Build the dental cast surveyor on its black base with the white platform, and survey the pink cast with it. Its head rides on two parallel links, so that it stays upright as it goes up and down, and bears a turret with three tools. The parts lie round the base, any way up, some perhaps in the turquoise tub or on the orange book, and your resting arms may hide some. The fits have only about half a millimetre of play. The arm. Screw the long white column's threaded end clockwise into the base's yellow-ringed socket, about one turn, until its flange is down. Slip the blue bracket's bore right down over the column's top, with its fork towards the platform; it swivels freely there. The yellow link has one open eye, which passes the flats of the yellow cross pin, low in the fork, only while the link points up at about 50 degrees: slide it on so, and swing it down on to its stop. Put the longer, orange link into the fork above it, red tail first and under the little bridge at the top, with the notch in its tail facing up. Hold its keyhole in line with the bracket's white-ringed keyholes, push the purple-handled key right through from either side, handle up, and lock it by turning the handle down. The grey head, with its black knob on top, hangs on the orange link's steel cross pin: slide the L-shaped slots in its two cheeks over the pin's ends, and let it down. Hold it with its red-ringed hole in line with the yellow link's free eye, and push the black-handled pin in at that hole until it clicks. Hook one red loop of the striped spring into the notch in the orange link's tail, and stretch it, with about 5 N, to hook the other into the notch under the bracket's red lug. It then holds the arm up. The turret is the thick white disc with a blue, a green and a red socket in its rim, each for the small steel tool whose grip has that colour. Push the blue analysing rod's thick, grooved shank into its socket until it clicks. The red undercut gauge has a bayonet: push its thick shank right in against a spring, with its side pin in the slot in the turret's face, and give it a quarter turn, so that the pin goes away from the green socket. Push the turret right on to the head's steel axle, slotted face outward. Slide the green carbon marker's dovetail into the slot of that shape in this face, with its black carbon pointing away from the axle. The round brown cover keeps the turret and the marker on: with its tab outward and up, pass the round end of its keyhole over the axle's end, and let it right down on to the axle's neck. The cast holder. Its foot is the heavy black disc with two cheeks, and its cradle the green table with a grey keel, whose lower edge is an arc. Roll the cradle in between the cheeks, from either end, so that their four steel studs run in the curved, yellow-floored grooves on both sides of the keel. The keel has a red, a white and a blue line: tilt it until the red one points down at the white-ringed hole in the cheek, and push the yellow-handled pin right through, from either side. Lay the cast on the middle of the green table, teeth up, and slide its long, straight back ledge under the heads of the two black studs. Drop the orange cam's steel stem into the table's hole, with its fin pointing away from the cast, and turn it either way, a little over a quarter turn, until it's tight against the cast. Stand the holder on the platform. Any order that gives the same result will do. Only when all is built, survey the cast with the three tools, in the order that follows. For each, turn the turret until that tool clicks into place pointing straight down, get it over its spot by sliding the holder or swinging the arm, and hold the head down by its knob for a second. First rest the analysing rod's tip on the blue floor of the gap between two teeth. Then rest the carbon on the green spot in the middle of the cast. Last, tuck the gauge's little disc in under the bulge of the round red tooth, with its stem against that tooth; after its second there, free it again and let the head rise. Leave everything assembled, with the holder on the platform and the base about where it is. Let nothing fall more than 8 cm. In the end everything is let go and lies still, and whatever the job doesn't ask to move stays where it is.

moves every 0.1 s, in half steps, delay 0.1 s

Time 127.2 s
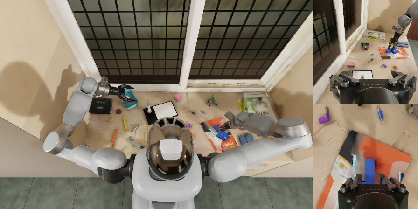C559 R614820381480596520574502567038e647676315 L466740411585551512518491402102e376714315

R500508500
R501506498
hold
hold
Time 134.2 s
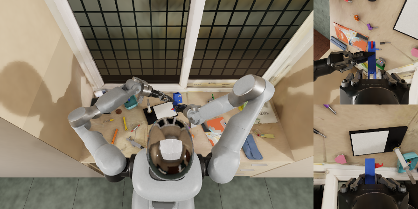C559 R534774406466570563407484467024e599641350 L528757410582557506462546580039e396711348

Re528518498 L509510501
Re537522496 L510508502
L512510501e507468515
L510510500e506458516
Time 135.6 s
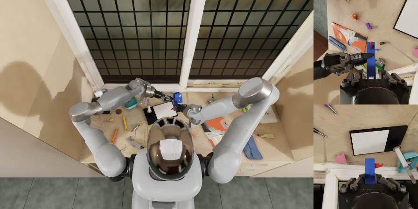C559 R534774406466570563407484468024e606645349 L532760410581558506462545581039e399704352

L513514502502500501500e511474515
L513512502e513468516
L509510501
L509510501
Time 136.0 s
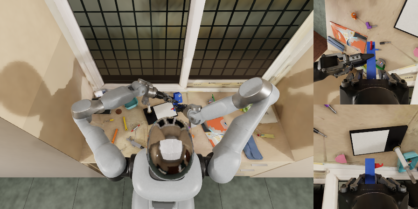C559 R534774406466570563407484468024e606645349 L535762411581558506462545581039e401701355

L509508501
L510508500e512482511
L510508500e511478512
L506506502
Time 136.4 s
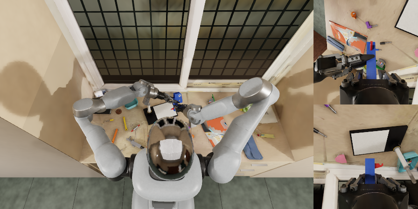C559 R534774406466570563407484468024e606645349 L537764411581558506462545581039e403700356

hold
hold
hold
hold
L500500500500500500462
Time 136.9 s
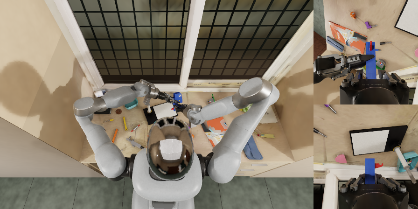C559 R534774406466570563407484468024e606645349 L538765411581558506462545581039e404699357

L500500500500500500462
L500500500500500500473
L500500500500500500479
L500500500500500500479
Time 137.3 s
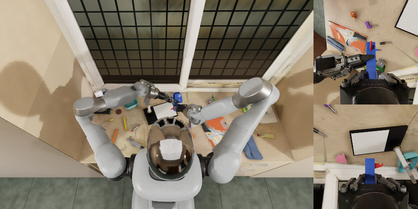C559 R534774407466570563407484468024e606645349 L538765411581558506462545581023e404699357

L500500500500500500479
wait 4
R500500500500500500514
R500500500500500500511
R500500500500500500509
hold
hold
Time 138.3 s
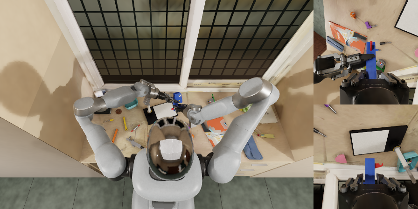C559 R534774407466570563407484468033e606645349 L538765411581558506462545581023e404699357

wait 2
R508484486
R515468471
R519462462
R519464459e548488448
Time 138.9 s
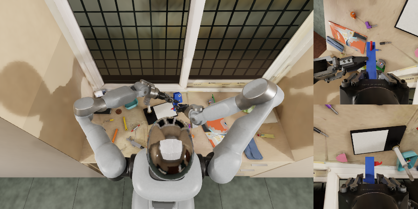C559 R536770404466570563407484468033e609642345 L538765411581558506462545581023e404699357

R511478474e537500468
R501492488
hold
hold
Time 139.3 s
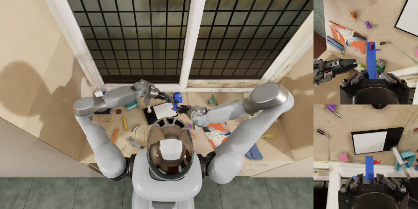C559 R538766400466570563407484468033e614641339 L538765411581558506462545581023e404699357

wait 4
L489480509
L476460520502502501490
L469440534506502499490
L471434538508504499490
Re516514499 L477444533506504499490e500454500
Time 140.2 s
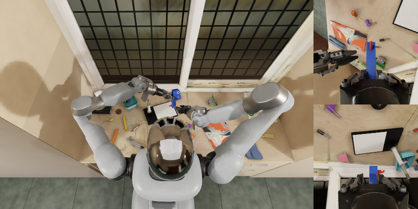C559 R538766399466570563407484468033e615641339 L534757414581558505464543583023e402694356

Re517516497 L477442533508504499490e502450501
L474440533510506500490
L474436533511508498490
L482460526506502499490
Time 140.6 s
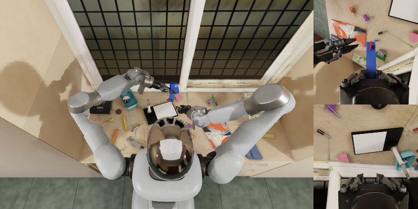C559 R538766399466570563407484468033e617643339 L530744419582557504469539587023e402686356

R487502505498502506500 L481460523508504499490
R475502512498504513500 L474448523511510498490e502460497
R469500517499506516500e519538515 L467432533514510498490e502454497
R483502510499504509500e516530509 L477460526510504500490
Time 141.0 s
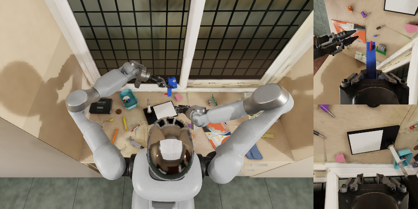C559 R535767400464569563407480469033e617645340 L527736422583555502474535590023e402682356

R486502510498504513500 L473466518511508498490
R482500512496508519500 L461456514515514496490
R482500512494510523500 L453444526518512495490
R480500511494508525500e539554496 L441458518521514495490
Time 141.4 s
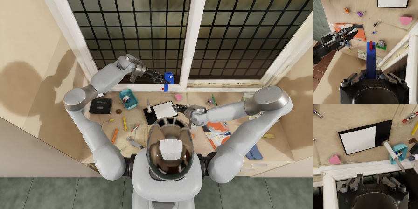C559 R530767402458566563409467474033e622652341 L520726425585553500484525595023e402677355

R481500513495510528500e545564492 L432470504523518494490
R488502511497508522500 L443484504517512497490
R489500509496508519500 L449502496514510498490
R487500508495508521500 L442516482515514496490
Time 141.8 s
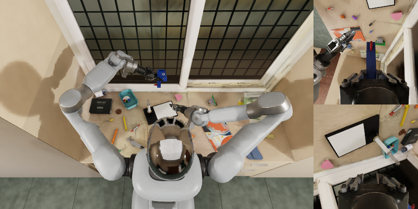C559 R526767403451560563415452481033e628662340 L509721426586551497496512599023e398676351

R487500508497508522500e528552491 L433526480515512496490
R490502508497508522500e530558489 L444538478512510496490
R490502508496510524500 L454546475509508497490
R489500509494510523500 L456554472508508499490
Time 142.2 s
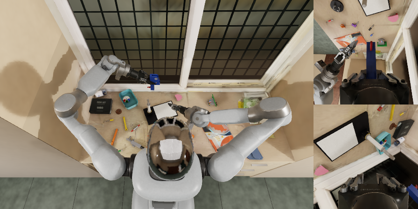C559 R523767404446554564423438487033e633671338 L497727421587549495505501600023e393679347

R494500505495504514500 L474532482504504501490
R494500508497506515500e517540490 L481536485503502500490
R490500510497508522500e518554488 L480552483
R490502508497508522500 L474564482501502498490
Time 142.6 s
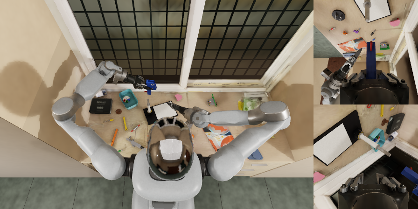C559 R520767405442549565431428492033e635678337 L492736417587549494509497600023e389683344

R489502509494510525500 L485560490
R483502510493512531500 L496556499
R484504513492514533500e509570491 L498538503
R484504513493512531500e508574489 L499512502
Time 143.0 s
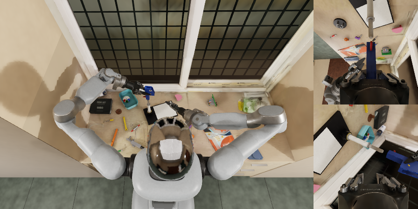C559 R516767406438539567446416500033e637688336 L489747415587548493510497599023e389687343

R484502513493512534500 L499496504
R481504513493514534500 L499496504
R476506513493514534500 L499498504
R470506511494510530500 L499498504
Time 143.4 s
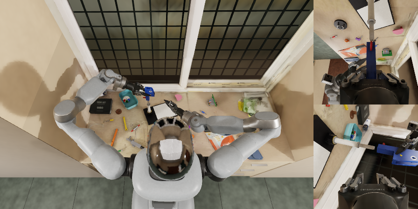C559 R511766409436527572469405508033e637700335 L489748415587548493510497599023e389687343

R481506509495506518500e492550497
R484502509498504510500e493540495
R487502508499504509500
R484502509500502507500
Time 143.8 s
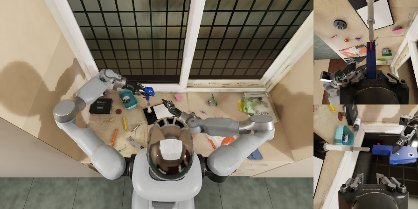C559 R507766410436522574481403512033e636709336 L489748415587548493510497599023e389687343

R485502507498502506500
R487500508
R487500505501502506500
R485500507500502507500e492530497
